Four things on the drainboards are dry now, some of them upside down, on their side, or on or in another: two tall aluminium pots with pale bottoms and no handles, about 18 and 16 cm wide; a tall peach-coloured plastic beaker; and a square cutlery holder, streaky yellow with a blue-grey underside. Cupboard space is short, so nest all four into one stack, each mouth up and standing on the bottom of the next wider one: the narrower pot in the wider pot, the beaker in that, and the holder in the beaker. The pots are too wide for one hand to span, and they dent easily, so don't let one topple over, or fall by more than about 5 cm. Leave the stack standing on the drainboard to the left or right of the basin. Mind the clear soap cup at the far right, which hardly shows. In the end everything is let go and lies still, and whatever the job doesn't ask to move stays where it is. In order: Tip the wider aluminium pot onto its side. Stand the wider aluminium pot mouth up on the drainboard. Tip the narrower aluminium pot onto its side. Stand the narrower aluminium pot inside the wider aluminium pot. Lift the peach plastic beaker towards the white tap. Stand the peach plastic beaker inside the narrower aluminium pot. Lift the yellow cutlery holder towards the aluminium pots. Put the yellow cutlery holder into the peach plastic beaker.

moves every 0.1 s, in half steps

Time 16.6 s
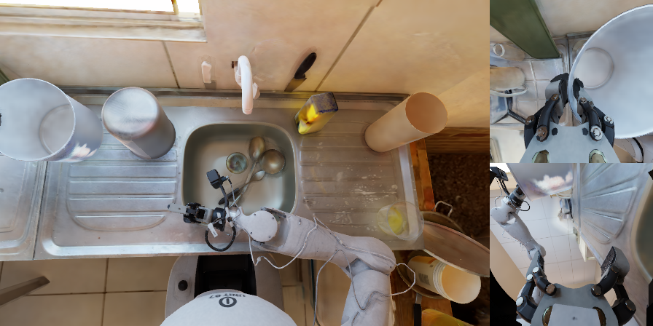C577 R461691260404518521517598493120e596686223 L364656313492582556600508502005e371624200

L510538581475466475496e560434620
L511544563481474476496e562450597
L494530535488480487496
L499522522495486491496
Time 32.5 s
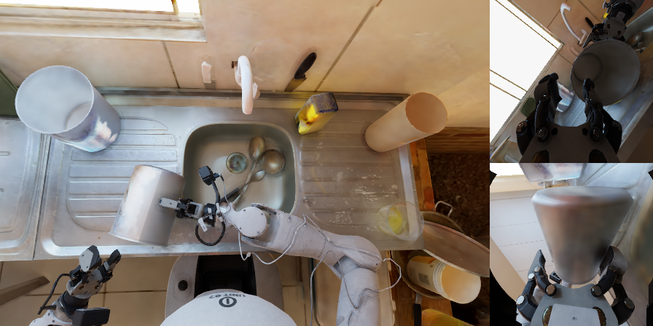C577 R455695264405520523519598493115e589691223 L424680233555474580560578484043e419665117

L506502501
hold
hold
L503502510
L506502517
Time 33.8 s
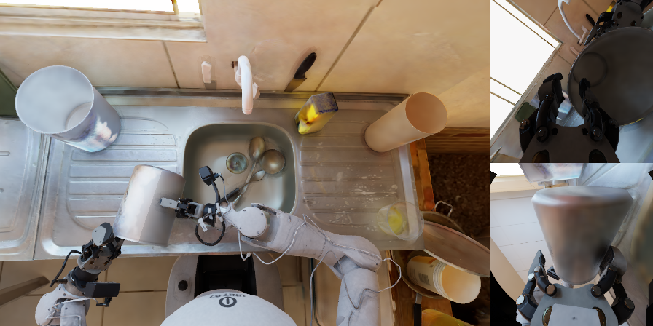C577 R455695264405520523519598493115e589691223 L429680247555474579560578484019e414674124

L502500500500502500471
L502500498500502500491
L502502498498502500494
L502502498498500500494
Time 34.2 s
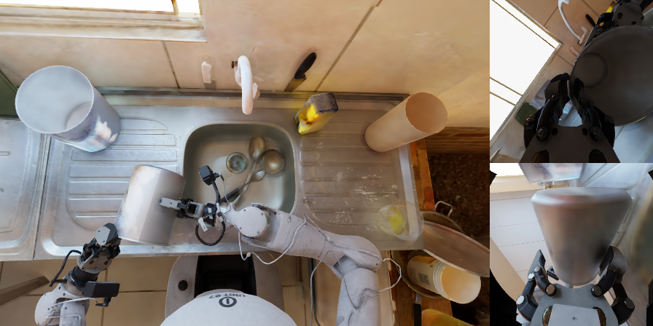C577 R456695264405520523519598493115e589691223 L429680247556474579560579484006e413674124

L502500498500500500495
R519496494
R537492490
R555490487
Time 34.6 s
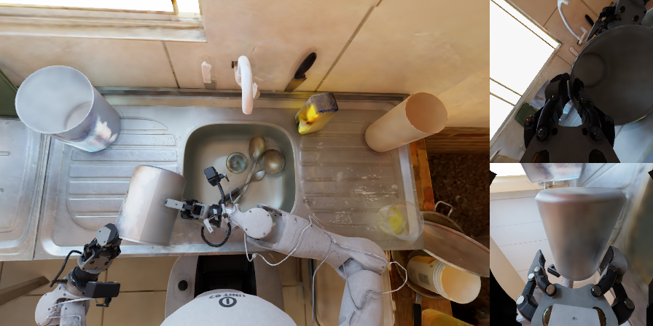C577 R460694263405520523519598493115e593689222 L429680247556474579560579484006e414674124

R563488485
R541494489
R514498496
hold
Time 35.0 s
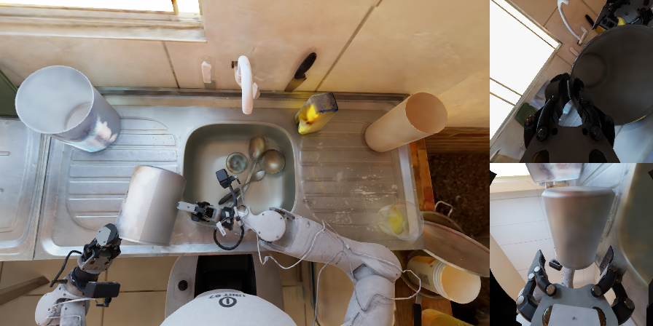C577 R467693261405520523519598493115e600687219 L429680247556474579560579484006e414674124

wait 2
R518498502503498492500 L500488500
R535498506506498481500 L500476500
R573492520512498462500 L495452509497500490495
R599490522514494448500 L490434515494502483495
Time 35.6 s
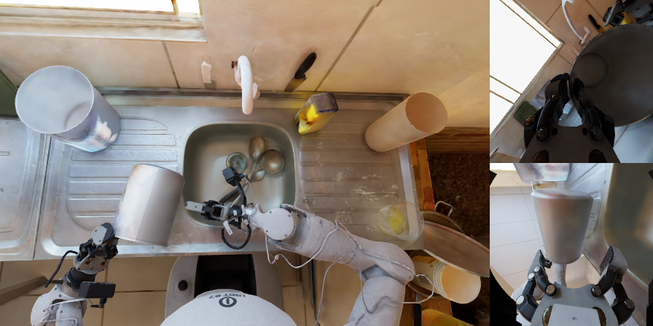C577 R478694263410539521539592497115e606679220 L428675248554474580564575481006e413673124

R627482535517494442500 L485420540487502473495
R637480538517492442500 L479416561480502466495
R644480539516494448500 L478408583477502462495
R644482539513494456500e555396473 L476406600475500463495
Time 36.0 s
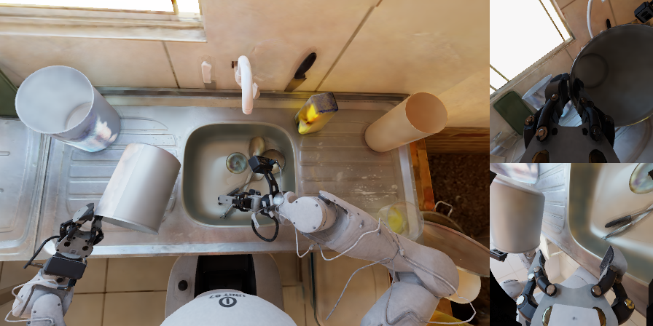C577 R506690268430569520571570509115e618660219 L421660263545476586582549470006e405676131

R645486535512498466500e556410447 L478400603472498465495
R648486539515502474500 L481396599470498465495
R647488531520508482500 L480394587468494468495
R646488529525512489500 L477396581464490470495
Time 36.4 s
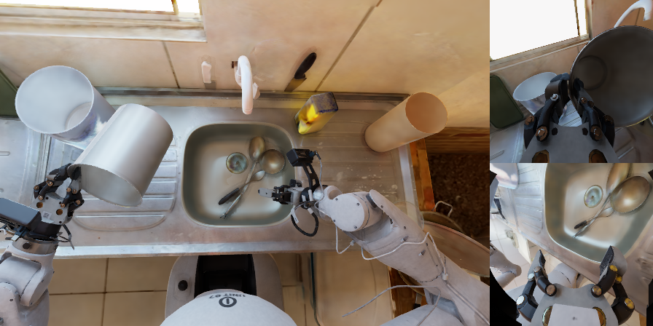C577 R535687275442576531582556516115e628647203 L415644283535490593593514466006e388677150

R648492523531516492505 L476400567463488474495
R650494523536522494505 L471402558461484476495e420430610
R650500523541528489500 L463406547461480478495e432412603
R648506523545534487500 L459406541461476480495
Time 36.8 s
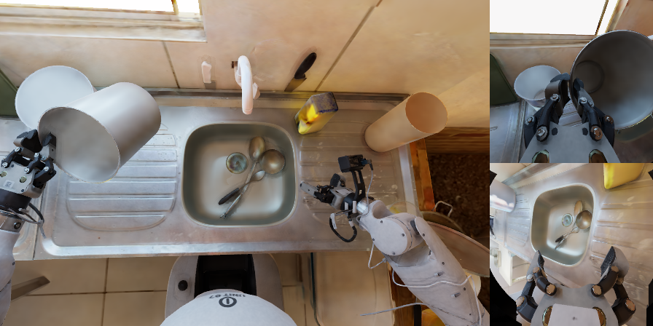C577 R562685280452567556586547518119e632641178 L410631294526513596596487476006e374664169

R644512523548540482500 L450414536462472482495
R644516527550544478500 L445420533462470484495
R637522532545548473500 L439430529462466488495
R633526539543554469500 L435438528461464491495
